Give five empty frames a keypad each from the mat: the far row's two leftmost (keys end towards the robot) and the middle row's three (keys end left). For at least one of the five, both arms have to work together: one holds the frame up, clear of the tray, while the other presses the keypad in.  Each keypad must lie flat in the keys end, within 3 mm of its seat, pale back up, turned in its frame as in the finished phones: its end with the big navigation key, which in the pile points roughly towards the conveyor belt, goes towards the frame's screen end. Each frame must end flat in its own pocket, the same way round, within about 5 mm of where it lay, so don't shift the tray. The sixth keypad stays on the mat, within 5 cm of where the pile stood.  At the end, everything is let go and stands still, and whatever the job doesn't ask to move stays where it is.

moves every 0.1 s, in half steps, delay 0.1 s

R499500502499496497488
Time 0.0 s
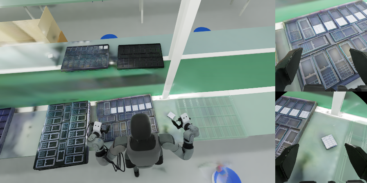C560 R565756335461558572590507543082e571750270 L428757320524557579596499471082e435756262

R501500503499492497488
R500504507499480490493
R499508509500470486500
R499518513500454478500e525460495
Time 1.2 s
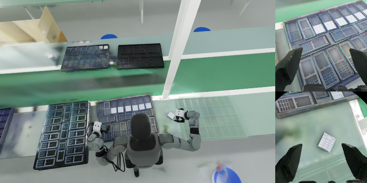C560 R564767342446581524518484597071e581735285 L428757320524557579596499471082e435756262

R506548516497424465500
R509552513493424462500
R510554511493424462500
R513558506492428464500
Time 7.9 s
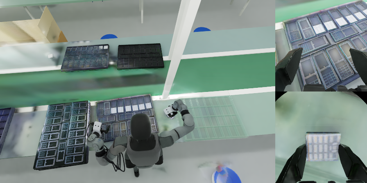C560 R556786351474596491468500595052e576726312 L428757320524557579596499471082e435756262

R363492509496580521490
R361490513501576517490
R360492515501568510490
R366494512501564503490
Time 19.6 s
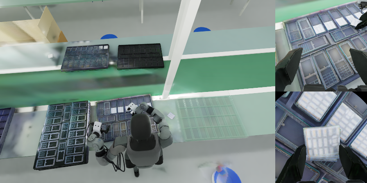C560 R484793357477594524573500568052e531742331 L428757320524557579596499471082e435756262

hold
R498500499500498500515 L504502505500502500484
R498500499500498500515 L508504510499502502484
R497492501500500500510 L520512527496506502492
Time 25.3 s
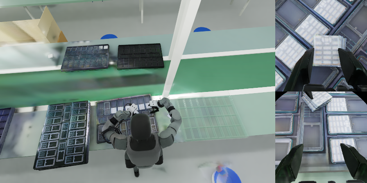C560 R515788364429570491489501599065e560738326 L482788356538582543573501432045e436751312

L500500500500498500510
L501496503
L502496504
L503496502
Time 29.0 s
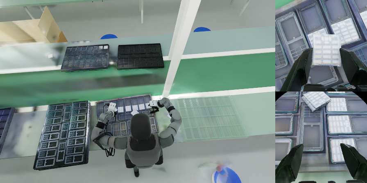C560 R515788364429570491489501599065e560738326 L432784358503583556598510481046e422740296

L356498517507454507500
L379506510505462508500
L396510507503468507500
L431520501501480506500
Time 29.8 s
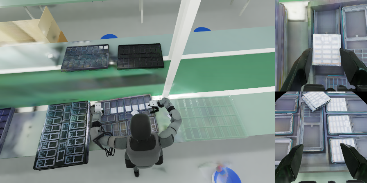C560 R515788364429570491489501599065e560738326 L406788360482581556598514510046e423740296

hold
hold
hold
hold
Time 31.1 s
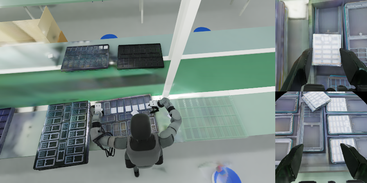C560 R515788364429570491489501599065e560738326 L406789360481581556598516510046e423741296

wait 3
L503498502
L503496502501498503500
L503498502
hold
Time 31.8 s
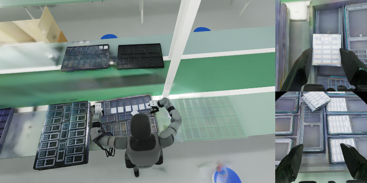C560 R515788364429570491489501599065e560738326 L405789360479580557598518511046e423741296

hold
hold
hold
hold
hold
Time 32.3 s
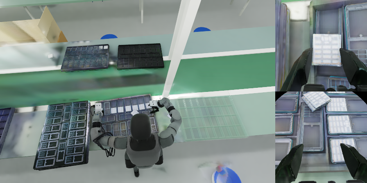C560 R515788364429570491489501599065e560738326 L406789360479580557598518511046e423741296

hold
hold
L500500500500500500522
L500500500500500500522
L500500500500500500513
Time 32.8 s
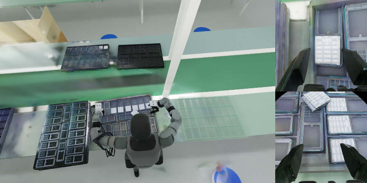C560 R515788364429570491489501599065e560738326 L406789360479580556598518511066e423741296

hold
hold
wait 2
L501494498
L501488498
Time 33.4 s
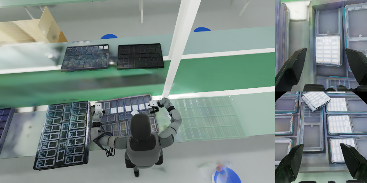C560 R515788364429570491489501599065e560738326 L406789360479580556598518511067e423741296

L517476499499506497500
L531466496498512499500
L568468494498524496500
L596478491499532494500
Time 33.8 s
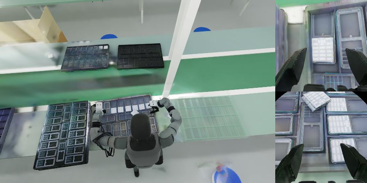C560 R515788364429570491489501599065e560738326 L410785360483580557598516506067e422739295

L625486490497540493500
L641486491498544492500
L650492489497548491500
L652500486495548492500e519536529
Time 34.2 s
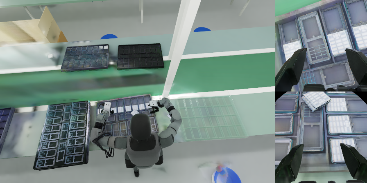C560 R515788364429570491489501599065e560738326 L431781359501581559598512482067e422740295

L649508482493548493500e527540539
L646510480493548493500
L639514480493548496500
L638520477493546496500
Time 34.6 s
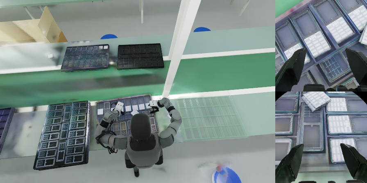C560 R515788364429570491489501599065e560738326 L458781358523581555589506454067e427746302

L616522479492540497500
L596522483494532498500
L567524488496524500500
L549526491497516501500e514500516
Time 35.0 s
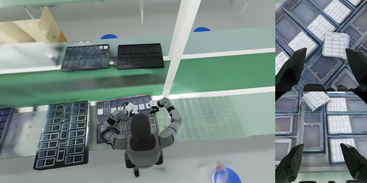C560 R515788364429570491489501599065e560738326 L478783356538581545576501435067e434750310

L525522495497510501500e503494507
L517520496498506499500
L507520497
L502518501
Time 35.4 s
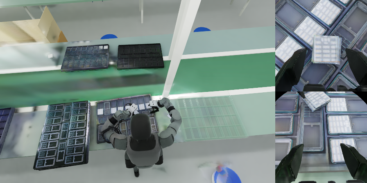C560 R515788364429570491489501599065e560738326 L483787355540581542572501430067e436750312

L501518498
L500516500
L503510499
L503506499
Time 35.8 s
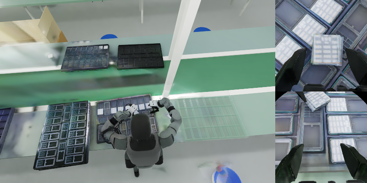C560 R515788364429570491489501599065e560738326 L483789355540581542572501430067e435750311

L501506498
L501504498
L501504498
L501504498
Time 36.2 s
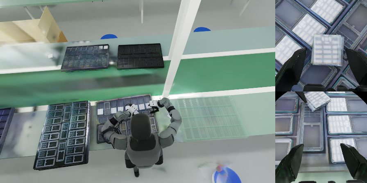C560 R515788364429570491489501599065e560738326 L483789355540581542572501430067e436750311

hold
hold
hold
hold
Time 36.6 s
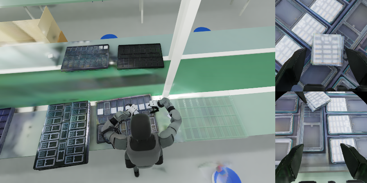C560 R515788364429570491489501599065e560738326 L483789355540581542571501430067e436751311

L503500499
L502500501
hold
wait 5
L500500500501500503474
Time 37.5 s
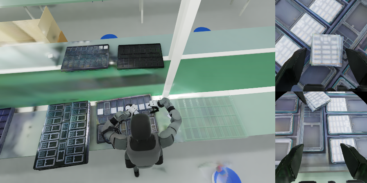C560 R515788364429570491489501599065e560738326 L483789355541581542571500430067e436751311

L500500500501500503474
L501500498500500500486
L501500498500500500495
L501500498500500500495
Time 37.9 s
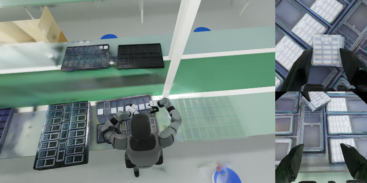C560 R515788364429570491489501599065e560738326 L483789356539581542572502430046e436751311

L501500498500500500495
L501500498500500500505
hold
hold
hold
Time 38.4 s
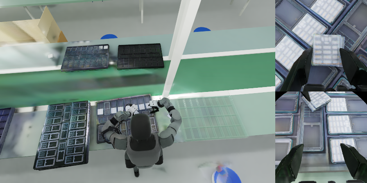C560 R515788364429570491489501599065e560738326 L483789356539581543572502430046e436751311

L501500498498500499514
L500500500500500500514
L502500501500500500509
hold
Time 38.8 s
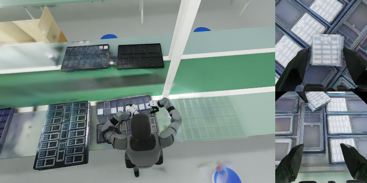C560 R515788364429570491489501599065e560738326 L483789355539582542571502430059e436751311

hold
hold
hold
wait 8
L498500499500500500481
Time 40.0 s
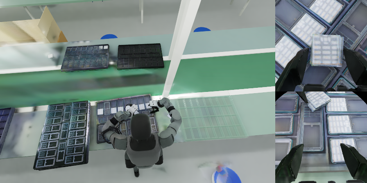C560 R515788364429570491489501599065e560738326 L483789355539582542572502430060e436751312

L498500499500500500481
L500500500500500500490
L500500500500500500495
L498500499500500500495
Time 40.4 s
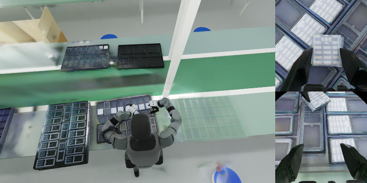C560 R515788364429570491489501599065e560738326 L483789355539582542572502430047e436751312

L500500500500500500495
L500500500500500500505
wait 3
L500492500
L498486499
L477476502500490500500
L455470504500482500500
L422472507501466498500
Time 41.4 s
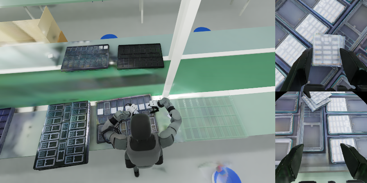C560 R515788364429570491489501599065e560738326 L480787356537582544574503433047e435750311

L400480507499458497500
L379482510500448496500
L368482517502442497500
L358490518502436497500
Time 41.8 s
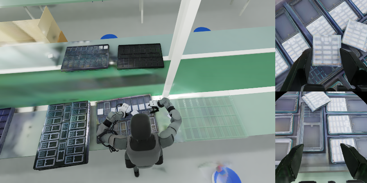C560 R515788364429570491489501599065e560738326 L459785356521583552591503459047e428747302

L357492520505436496500
L359498519504438498500
L364500519504442498500
L383508515503452499500
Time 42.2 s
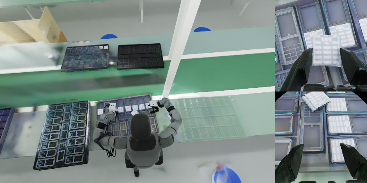C560 R515788364429570491489501599065e560738326 L439785358504582557600502491047e424744296

L399516509502458501500
L432522506502472501500
L456526502502482501500
L477524499499492502500
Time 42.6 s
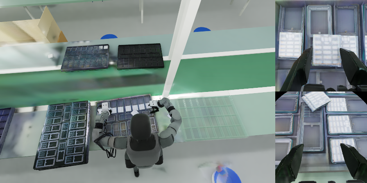C560 R515788364429570491489501599065e560738326 L425787360492581558599501513047e424744295

L488518497
L493512496
L494504498
L494502498
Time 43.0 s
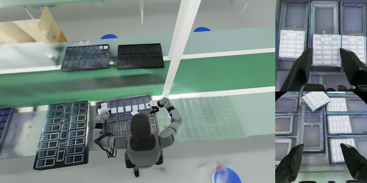C560 R515788364429570491489501599065e560738326 L423790360491581557599501515047e424745295

L495504497
L495502497
L497502498
L497502498
L497502498
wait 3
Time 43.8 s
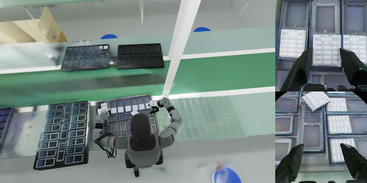C560 R515788364429570491489501599065e560738326 L423790360490582557599501515047e424745295

hold
L498500499
L497502501501500503500
hold
L499502502502500504500
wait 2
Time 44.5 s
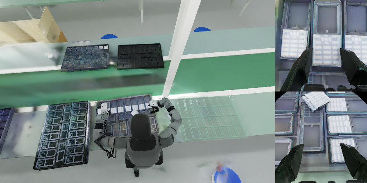C560 R515788364429570491489501599065e560738326 L422791360489581557599503515047e424745294

hold
hold
hold
hold
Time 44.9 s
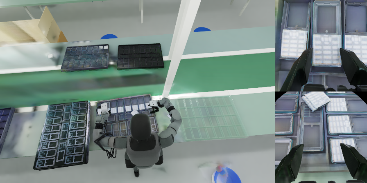C560 R515788364429570491489501599065e560738326 L422791360489581558599503515047e424745294

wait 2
L500500500500500500522
L500500500500500500522
L500500500500500500513
hold
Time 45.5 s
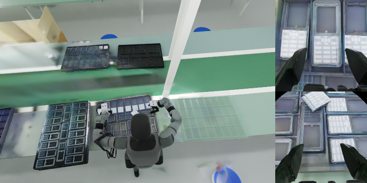C560 R515788364429570491489501599065e560738326 L422791360489581558599503515067e424745294

hold
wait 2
L501494498
L501488498
L516476498497506501500
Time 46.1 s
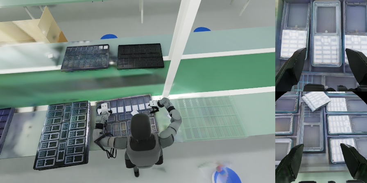C560 R515788364429570491489501599065e560738326 L422790360488581558599504515067e424745295

L530462498496514500500
L567464496490530501500
L594472494487542501500
L625486487483554504500
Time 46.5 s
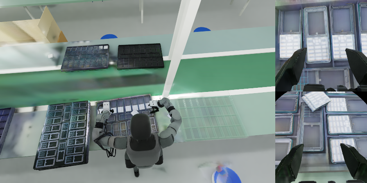C560 R515788364429570491489501599065e560738326 L429785360494582557600505504067e424743297

L638496482478560505500
L646502480478566505500
L643508478475566505500
L636516473476564508500
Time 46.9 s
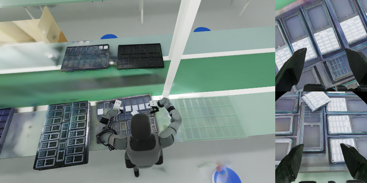C560 R515788364429570491489501599065e560738326 L453782360511587548594506467067e429743307

L629516476476562508500
L605520477477552509500
L585522483482544510500e549478550
L555524488487530509500e531476534
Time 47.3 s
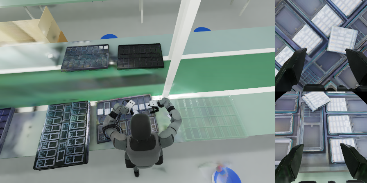C560 R515788364429570491489501599065e560738326 L476783357524592531576502435067e439743320

L540524493492522505500
L526522493494512501500
L512516500497506501500
L505512503e498484506
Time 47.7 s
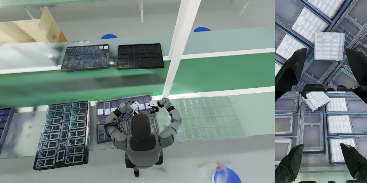C560 R515788364429570491489501599065e560738326 L482787356525594523567501426067e443741323

L502512504e497482505
L504512500
L508510498
L504504500
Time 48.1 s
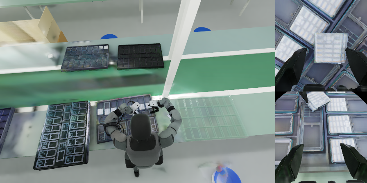C560 R515788364429570491489501599065e560738326 L482789356524594523566501425067e443740324

hold
hold
L503498502
L503498502
L501496503
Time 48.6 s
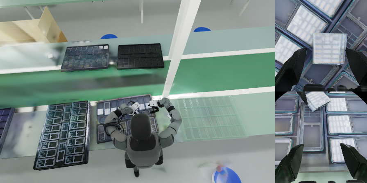C560 R515788364429570491489501599065e560738326 L482790356525594523567500425067e443740324

L501496503
hold
hold
hold
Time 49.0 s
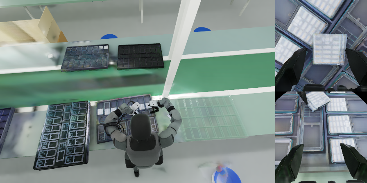C560 R515788364429570491489501599065e560738326 L483790356525594523566500425067e443740324

L500498500
L503498499502500501500
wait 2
L504498498
L504498498
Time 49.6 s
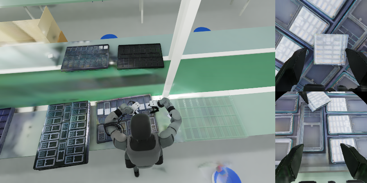C560 R515788364429570491489501599065e560738326 L482790357524594524567502426067e443740324

L504498498
hold
hold
hold
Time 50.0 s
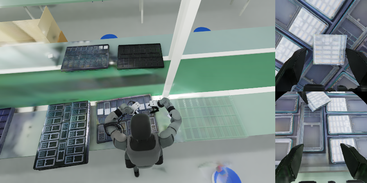C560 R515788364429570491489501599065e560738326 L483789356524594524566502425067e443740324

hold
L498502499
L499504497
hold
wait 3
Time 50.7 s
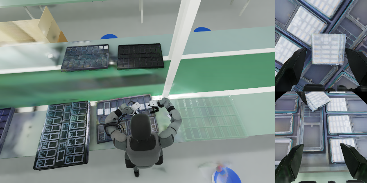C560 R515788364429570491489501599065e560738326 L483790356524594524566502425067e443740324

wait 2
L499500502499500502474
L499500502499500502474
L497500501499500502486
L497500501499500502495
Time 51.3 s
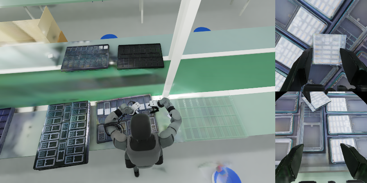C560 R515788364429570491489501599065e560738326 L483790356524594523567501425047e443740324

L499500502499500502495
L499500502499500502495
L501500498500500500505
hold
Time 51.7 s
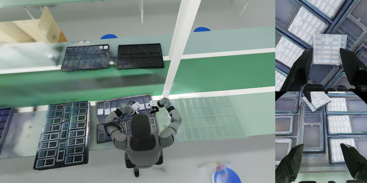C560 R515788364429570491489501599065e560738326 L483790356524594523567502425047e443740324

hold
hold
hold
hold
hold
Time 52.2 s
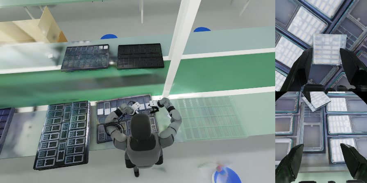C560 R515788364429570491489501599065e560738326 L483790356524594523566502425047e443740324

L500494500
L497486501
L478476498500506500500
L460468496502510501500
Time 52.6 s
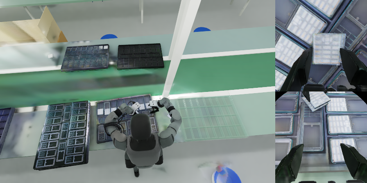C560 R515788364429570491489501599065e560738326 L482788355524595522566500425047e441738323

L428472490502518501500
L410480485502524501500e432446451
L389488481503532502500e427444432
L385492476503538499500
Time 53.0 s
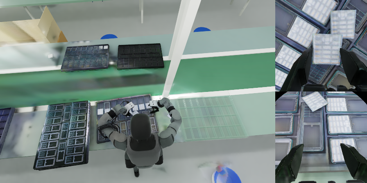C560 R515788364429570491489501599065e560738326 L467784353526595520560500420047e432732317

L379498474502540501500
L377502473500542500500
L371508474500540500500
L363508476501538503500
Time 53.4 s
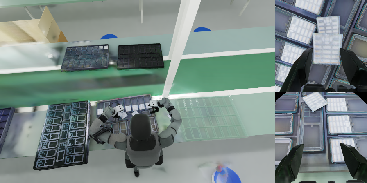C560 R515788364429570491489501599065e560738326 L443783349532594513540500408047e423725303

L368510477501536503500
L369510478501534503500
L385516479501526503500
L404518479501520506500
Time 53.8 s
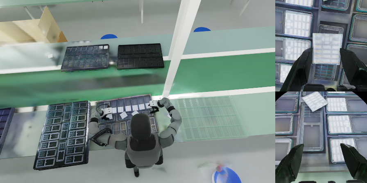C560 R515788364429570491489501599065e560738326 L422785346536593507520500402047e423727302

L431522482501512506500
L451522487500506504500
L470516490
L478510490
